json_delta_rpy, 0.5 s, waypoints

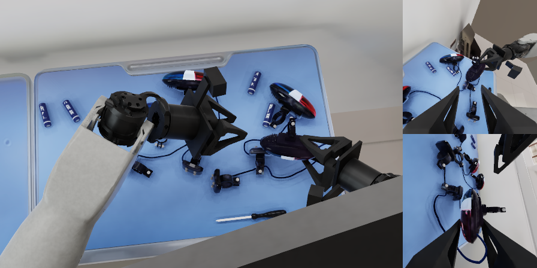R 335 -228 70, 79 47 -40, 50 -12 86, 41. L 396 -105 134, -17 -84 -52, -91 -6 40, 43. Camera 150 37 964, 29 -9 -95, -31 -95 0

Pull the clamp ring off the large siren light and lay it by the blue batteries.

{"right": {"position": {"x": 3.3, "y": 0.9, "z": 5.1}, "rotation": {"roll": -6.5, "pitch": -2.9, "yaw": 5.0}, "grip": 0.00}, "left": {"position": {"x": -2.5, "y": -33.6, "z": 4.9}, "rotation": {"roll": -1.5, "pitch": 1.9, "yaw": -7.4}}}
